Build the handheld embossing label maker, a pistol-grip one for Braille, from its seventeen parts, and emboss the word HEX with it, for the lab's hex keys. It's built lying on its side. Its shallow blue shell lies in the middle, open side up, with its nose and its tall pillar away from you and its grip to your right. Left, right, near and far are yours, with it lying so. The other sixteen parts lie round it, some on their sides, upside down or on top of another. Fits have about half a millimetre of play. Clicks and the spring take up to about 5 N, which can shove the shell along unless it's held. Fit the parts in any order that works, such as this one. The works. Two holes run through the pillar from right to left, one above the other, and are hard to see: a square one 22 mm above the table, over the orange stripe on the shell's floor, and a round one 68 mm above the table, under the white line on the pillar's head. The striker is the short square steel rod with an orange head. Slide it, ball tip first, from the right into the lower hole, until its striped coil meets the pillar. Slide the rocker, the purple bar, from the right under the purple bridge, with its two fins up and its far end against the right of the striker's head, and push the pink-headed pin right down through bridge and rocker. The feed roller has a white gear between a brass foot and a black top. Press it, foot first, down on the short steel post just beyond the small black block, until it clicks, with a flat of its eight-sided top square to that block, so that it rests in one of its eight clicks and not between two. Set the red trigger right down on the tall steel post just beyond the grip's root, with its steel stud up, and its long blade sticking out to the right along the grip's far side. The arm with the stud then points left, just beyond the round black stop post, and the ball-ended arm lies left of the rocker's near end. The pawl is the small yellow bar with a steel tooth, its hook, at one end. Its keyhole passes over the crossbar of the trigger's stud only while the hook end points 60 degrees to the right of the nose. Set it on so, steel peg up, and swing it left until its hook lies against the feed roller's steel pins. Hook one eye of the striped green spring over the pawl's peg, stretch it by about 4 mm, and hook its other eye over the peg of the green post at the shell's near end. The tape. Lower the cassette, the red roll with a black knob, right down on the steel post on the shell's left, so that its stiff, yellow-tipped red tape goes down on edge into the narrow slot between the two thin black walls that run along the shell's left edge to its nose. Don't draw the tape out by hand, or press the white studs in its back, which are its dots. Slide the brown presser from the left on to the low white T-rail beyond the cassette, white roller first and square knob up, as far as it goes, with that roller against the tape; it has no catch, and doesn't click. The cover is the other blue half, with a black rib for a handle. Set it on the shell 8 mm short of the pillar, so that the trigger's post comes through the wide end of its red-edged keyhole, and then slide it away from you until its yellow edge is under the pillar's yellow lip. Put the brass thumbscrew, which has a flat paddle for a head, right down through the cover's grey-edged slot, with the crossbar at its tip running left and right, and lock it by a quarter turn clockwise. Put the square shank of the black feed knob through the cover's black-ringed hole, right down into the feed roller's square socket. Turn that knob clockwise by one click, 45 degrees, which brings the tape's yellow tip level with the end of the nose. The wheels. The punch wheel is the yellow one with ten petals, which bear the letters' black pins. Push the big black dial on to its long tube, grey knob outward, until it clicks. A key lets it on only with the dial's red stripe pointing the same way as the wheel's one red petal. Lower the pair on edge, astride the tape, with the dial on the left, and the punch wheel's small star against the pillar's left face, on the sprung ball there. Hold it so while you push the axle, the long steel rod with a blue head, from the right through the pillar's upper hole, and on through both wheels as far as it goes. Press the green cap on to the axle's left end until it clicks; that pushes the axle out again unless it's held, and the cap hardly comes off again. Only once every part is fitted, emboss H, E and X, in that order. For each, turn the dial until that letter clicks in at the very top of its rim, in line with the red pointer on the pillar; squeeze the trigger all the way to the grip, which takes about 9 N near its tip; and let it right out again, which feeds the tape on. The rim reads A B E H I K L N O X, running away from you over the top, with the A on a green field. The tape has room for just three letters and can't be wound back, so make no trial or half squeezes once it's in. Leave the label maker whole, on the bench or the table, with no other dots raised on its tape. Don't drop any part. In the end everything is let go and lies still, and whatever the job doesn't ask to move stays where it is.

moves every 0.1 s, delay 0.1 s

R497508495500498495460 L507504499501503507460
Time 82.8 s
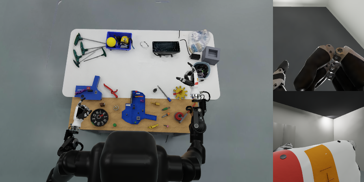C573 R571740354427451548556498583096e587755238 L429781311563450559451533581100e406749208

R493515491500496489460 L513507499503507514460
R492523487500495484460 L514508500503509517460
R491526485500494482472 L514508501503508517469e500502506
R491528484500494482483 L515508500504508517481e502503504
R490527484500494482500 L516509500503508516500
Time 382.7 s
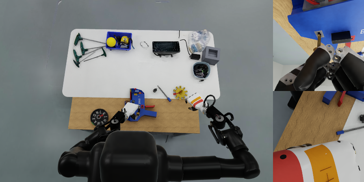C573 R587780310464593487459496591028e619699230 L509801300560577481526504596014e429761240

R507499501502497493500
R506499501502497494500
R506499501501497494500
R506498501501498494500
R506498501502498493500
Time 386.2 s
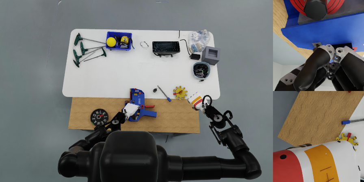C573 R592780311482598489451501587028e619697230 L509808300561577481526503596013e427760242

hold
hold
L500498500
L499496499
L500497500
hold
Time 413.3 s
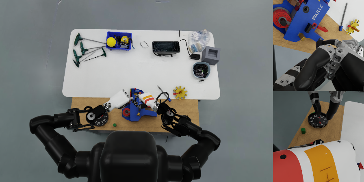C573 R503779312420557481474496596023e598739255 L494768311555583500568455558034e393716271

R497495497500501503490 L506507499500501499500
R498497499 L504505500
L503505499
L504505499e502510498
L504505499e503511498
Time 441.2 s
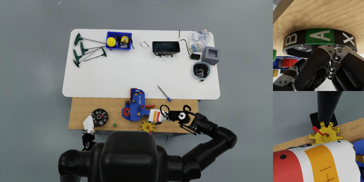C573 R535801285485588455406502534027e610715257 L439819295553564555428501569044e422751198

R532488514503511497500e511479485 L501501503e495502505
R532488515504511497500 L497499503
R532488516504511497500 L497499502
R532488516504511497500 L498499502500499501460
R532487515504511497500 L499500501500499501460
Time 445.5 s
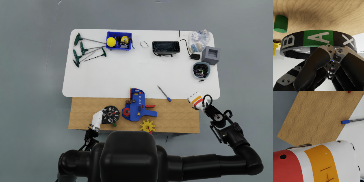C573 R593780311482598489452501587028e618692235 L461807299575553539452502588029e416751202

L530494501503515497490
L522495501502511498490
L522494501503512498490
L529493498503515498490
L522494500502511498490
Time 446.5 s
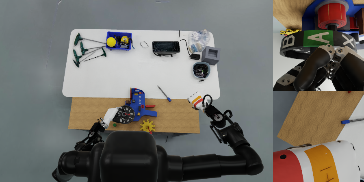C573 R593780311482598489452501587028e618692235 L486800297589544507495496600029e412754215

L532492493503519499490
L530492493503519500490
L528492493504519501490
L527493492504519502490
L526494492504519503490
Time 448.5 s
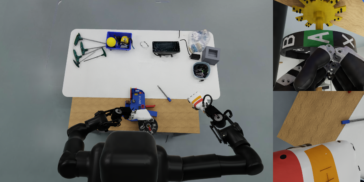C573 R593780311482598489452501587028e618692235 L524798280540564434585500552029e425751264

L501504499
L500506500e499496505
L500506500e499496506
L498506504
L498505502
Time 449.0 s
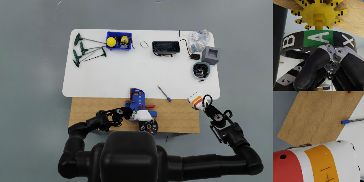C573 R593780311482598489452501587028e618692235 L525801279539564434586500551029e426750266

L498503501
L499501500
hold
hold
L498501501
L498502503
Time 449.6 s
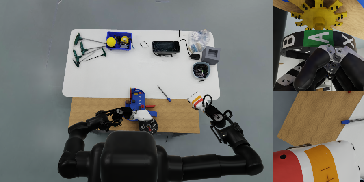C573 R593780311482598489452501587028e618692235 L525801279539564434586501551029e426750266

L498502503
L499501502
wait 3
L499499501
hold
hold
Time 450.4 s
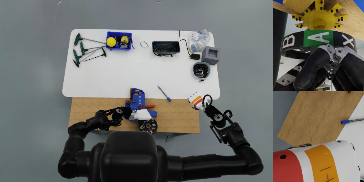C573 R593780311482598489452501587028e618692235 L524802280539564434586501551029e426750266

hold
hold
hold
L501500500
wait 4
L500501500
L500503500
L500504500
L501504499
L501504499
L500504499
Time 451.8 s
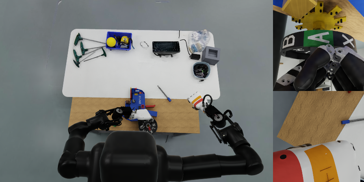C573 R593780311482598489452501587028e618692235 L524803281539564434586501551029e426750266

L500505499e498497504
L500505498e498496505
L498505503
L498507503
L499508501
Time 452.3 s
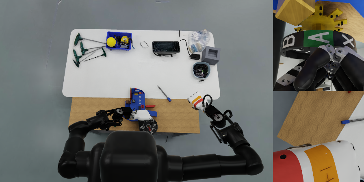C573 R593780311482598489452501587028e618692235 L524805280539564434586501551029e426749267

L500507500
L500506499
L500506499
L500507498
L500507498e500497503
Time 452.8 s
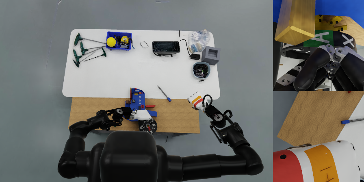C573 R593780311482598489452501587028e618692235 L524808281539564434586501551029e427749267

L500507498e500497504
L499506503
L499506502
L499505500
L499505500
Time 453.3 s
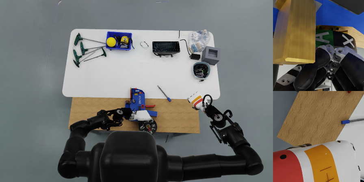C573 R593780311482598489452501587028e618692235 L524811280539564434586501551029e428749268

L500505500
L500505499
L499505499
L499503498
L499503498e499497503
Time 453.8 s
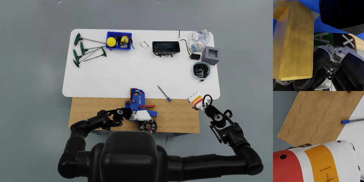C573 R593780311482598489452501587028e618692235 L524812281539564434586500551030e428749268

L499503498e499497503
L498502502
L497503502
L497503502
L497502501
L498502501
L498502501
L498502501
L498502501
L498503501
L498503501
L497504501
L497504501
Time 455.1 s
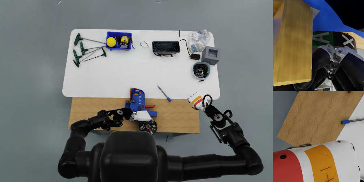C573 R593780311482598489452501587028e618692235 L525812280539564434586500551030e429748269

L497505501
L496505501
L496505501
L496505501
L496505501
L496505501
L496505501
L496505501
L496505501
L496505501
L496494501
L496483501
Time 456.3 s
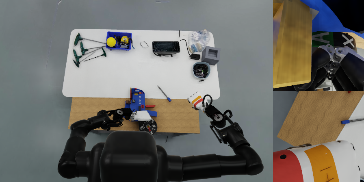C573 R593780311482598489452501587029e618692235 L524812280539564434586500551030e428748269

L499473500
L503467499
L503463499
L502458499
L502455499
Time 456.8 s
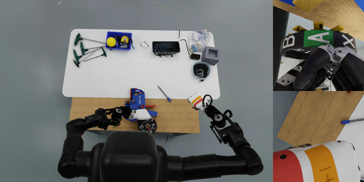C573 R593780311482598489452501587029e618692235 L523799280539564434585502552030e423745271

L502455499
L502455499
L502456498
L502473498
L503489497e498494505
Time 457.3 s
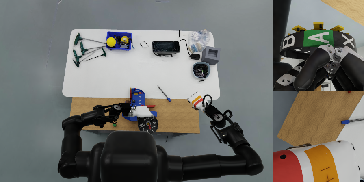C573 R593780311482598489452501587029e618692235 L523779281539564434585502552030e421741274

L502496497e498495503
L502495499
L502496499
L503496498
L503497498
L502497498
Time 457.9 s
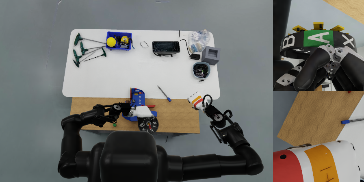C573 R593780311482598489452501587029e618692235 L523778281539565434586501552030e420740275

L501498498
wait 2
Le499500499
L501499499499500499490e499500500
L501498497497499499490e499499500
L501498496496499499490e498498501
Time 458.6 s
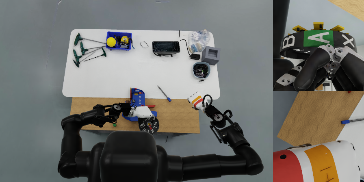C573 R593780311482598489452501587029e618692235 L524777280540563433586501551030e420740276

L501498497495499499490e498496502
L501496496493498498490e497495503
L500495496491497498490e497495503
L500495497491497499490e497494503
L501495498490496499490e498494504
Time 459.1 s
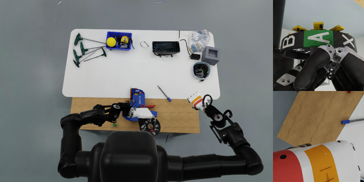C573 R593780311482598489452501587029e618692235 L525774276544551426584505553030e420737277

L501493498488496498490e497493505
L501493500487495499490e497492505
L501492502487494499490e497491505
L501491504487493499490e496491505
L501491507485491499490e496490505
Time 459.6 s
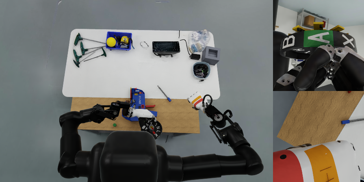C573 R593780311482598489452501587029e618692235 L527769274551532420580515558030e419734279

L501492509484490500490e496490505
L500492513484490500490e496489505
L500492515484489500490e496488505
L499493519484487501490e495488505
L498494522483486502490e495488505
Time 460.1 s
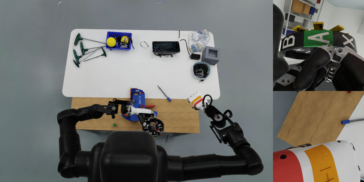C573 R593780311482598489452501587029e618692235 L528763279568504426568535564030e417729282

L497496525483485502490e496487505
L497497528483485502490e496487505
L495498531483484503490e496487504
L493500533482483504490e496487504
L491503534482482504490e495486504
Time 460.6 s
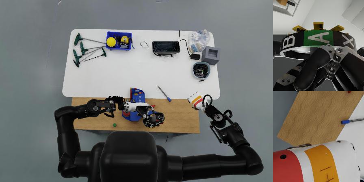C573 R593780311482598489452501587029e618692235 L528761290584486447550558565030e415723284

L489504536483482504490e495486504
L487505536483481504490e495486503
L484507537483481505490e495486503
L482508536484481505490e495486502
L480508536484481505490e495486502
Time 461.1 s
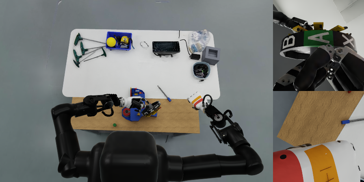C573 R593780311482598489452501587029e618692235 L523763307597481484525581553030e414717286

L478508534483481504490e496486502
L476509533484481504490e496486501
L475509531485481504490e496487501
L474509529485481504490e496488501
L474508527485482503490e496488500
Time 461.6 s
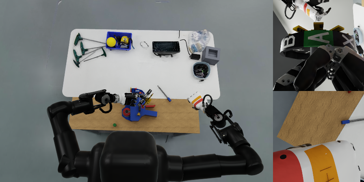C573 R593780311482598489452501587029e618692235 L512768323597489523504595529030e412710287

L473508525485483503490e497488500
L473507522486484503490e497488500
L474506520487484502490e497489500
L476505517487485501490e497490499
L477504515488486501490e497490499
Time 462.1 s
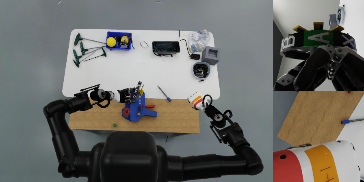C573 R593780311482598489452501587029e618692235 L499773334584505554495600499030e410705287

L478503513489486501490e497491499
L480502511490487501490e497491499
L481501510491489500490e497492499
L483500509492490500490e497493499
L485500508492491500490e498494499
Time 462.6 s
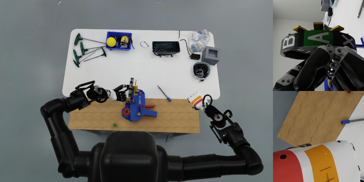C573 R593780311482598489452501587029e618692235 L491774339572516568497598480030e410701286

L487500506493492500490e498495499
L489500505495493499490e498495499
L491500504496495499490e498496499
L493499504498496500490e499497499
L495499503e499498499
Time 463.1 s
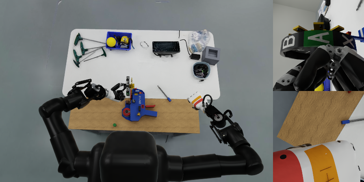C573 R593780311482598489452501587029e618692235 L486775341564523573500595469030e409699286

L497499502e499499499
L498500501
L498499501
L498499501
L498499501
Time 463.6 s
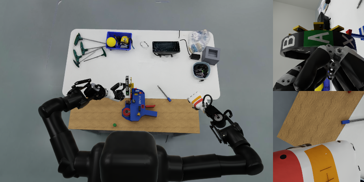C573 R593780311482598489452501587029e618692235 L485775341563524574500595469030e409699286

hold
hold
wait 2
L505508488498503500490
L509516476496505501490
L508518475495505501490
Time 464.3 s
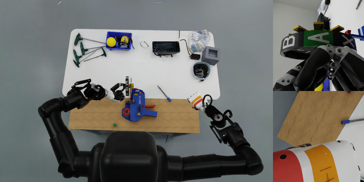C573 R593780311482598489452501587029e618692235 L486777337565526572499594467030e409699286

L505520476496506502490
L503525475498507504490
L503525475498507504490
L493522493503505506490e508502504
L482522509508504508490e507501504
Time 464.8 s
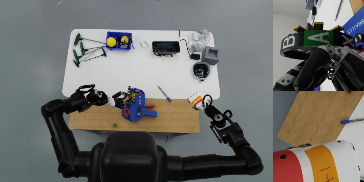C573 R593780311482598489452501587029e618692235 L487786328570531565490593465030e410702287

L483515516509503507490
L492508523505496500490
L497504528502491495490
L498503521501493496490
L507504510497494493490
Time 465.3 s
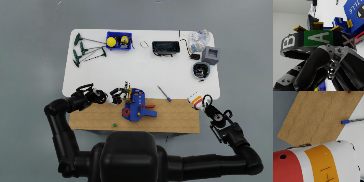C573 R593780311482598489452501587029e618692235 L481791338566526570489596474030e413705288

L515503507494492489490
L511505503495495493490
L504512499498499498490
L501514499
L501515498
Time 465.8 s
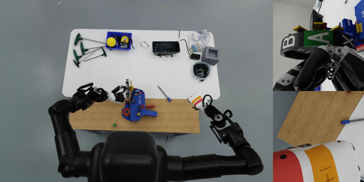C573 R593780311482598489452501587029e618692235 L485792342563523574501595469030e415710288

L501512498
L501509498
L500508498
L500509498
L500509498
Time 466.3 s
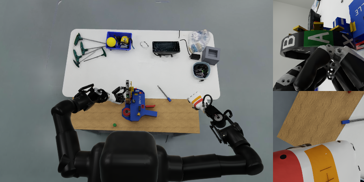C573 R593780311482598489452501587029e618692235 L485796342563523574501595469030e416713288

L501509498
L501507498
L501505498
L500503498
L500503498
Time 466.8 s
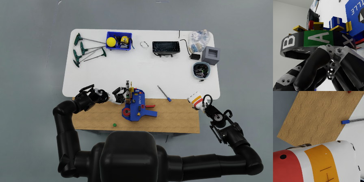C573 R593780311482598489452501587029e618692235 L485799342563523574501595469030e417715288

L500502498
L500502498
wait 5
L500501501
L501501501499501501490
L501503501
L502503502
L502505501
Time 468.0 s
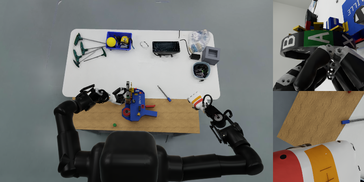C573 R593780311482598489452501587029e618692235 L485800341563525573500595468030e418715288

L502505500
L501504500
L501502500
L500503500
L500503500
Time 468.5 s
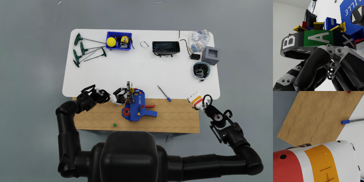C573 R593780311482598489452501587029e618692235 L486802342563525573500595468030e420717288

L500505500
L500506500
L500507500
L500505500
L500504500
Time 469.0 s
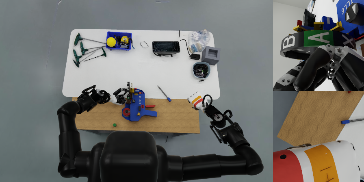C573 R593780311482598489452501587029e618692235 L486804342563525573500595468030e421719288

L500505500
L500507500
L500505500
L501504500
L501505500
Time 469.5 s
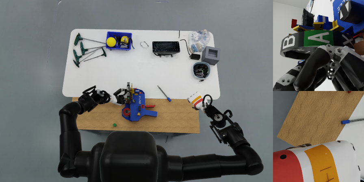C573 R593780311482598489452501587029e618692235 L486807342563525573500595468030e422721287

L500505500
L500504499
L500503500
L500502500
hold
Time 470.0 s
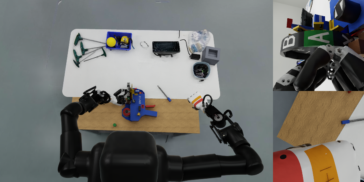C573 R593780311482598489452501587029e618692235 L486809342563525573500595468030e423722287

hold
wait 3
R495505503500506502500
R491511506500512505500
R487516505499514507500
R487517506499515507500
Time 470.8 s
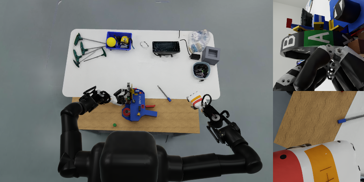C573 R591783314476597492462499593029e618694236 L486809342563525573500595468030e423722287

R486517507499516507500
R485517507499516507500
R485517507500515507500
R485516507500515507500
R485517507499516507500
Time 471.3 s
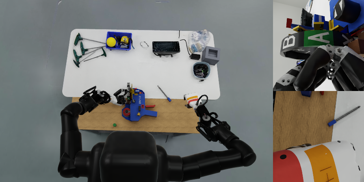C573 R585791318463593501492496600029e617702242 L486809342563525573500595468030e423722287

R485516507499516508500
R485516507500515508500
R487517508500515507500
R486517508499516507500
R486516508499516507500
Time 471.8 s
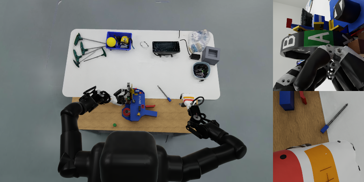C573 R578800323453587514525498597029e614713249 L486809342563525573500595468030e423722287

R485516508500516507500
R486517508500516507500
R485517507499516508500
R487515507499514507500
R492504511502507502500
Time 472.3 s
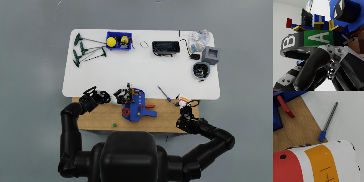C573 R572808325448581526550505586029e608720257 L486809342563525573500595468030e423722287

R492504509502504501500
R495508504500504501500
R495508504500503501500
R496507503500502501500
R497505501
